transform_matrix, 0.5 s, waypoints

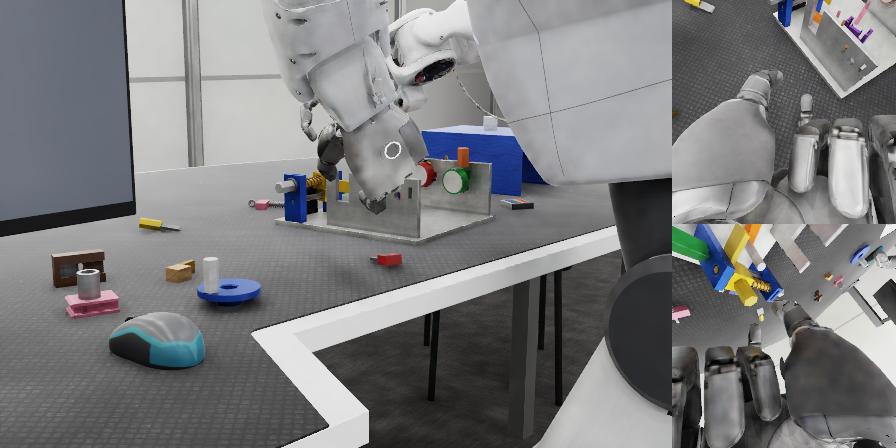R 488 3 131, -5 50 -87, -100 -9 0, 29, tips -52 -77 196, -49 -114 196, -28 -79 94, -8 -80 88, 11 -86 81. L 286 167 98, 78 -54 -32, -61 -54 -57, 34, tips -51 77 191, -49 122 192, -26 85 90, -5 87 85, 13 92 75. Camera -397 926 251, 67 -72 -20, -73 -68 0
right matrix: 0.081 -0.996 -0.047 0.488 -0.863 -0.093 0.497 0.003 -0.499 0.000 -0.866 0.131; gripper: 0.029; thumb: -0.052 -0.077 0.196; index: -0.049 -0.114 0.196; middle: -0.028 -0.079 0.094; ring: -0.008 -0.080 0.088; little: 0.011 -0.086 0.081
left matrix: -0.133 -0.614 0.778 0.286 -0.642 -0.545 -0.539 0.167 0.755 -0.571 -0.322 0.098; gripper: 0.034; thumb: -0.051 0.077 0.191; index: -0.049 0.122 0.192; middle: -0.026 0.085 0.090; ring: -0.005 0.087 0.085; little: 0.013 0.092 0.075

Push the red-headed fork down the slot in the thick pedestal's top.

right matrix: 0.079 -0.996 -0.047 0.488 -0.863 -0.092 0.497 0.003 -0.499 0.001 -0.867 0.131; gripper: 0.031
left matrix: 0.423 -0.544 0.725 0.233 -0.478 -0.813 -0.332 0.180 0.770 -0.207 -0.604 0.076; gripper: 0.037; index: -0.049 0.121 0.192
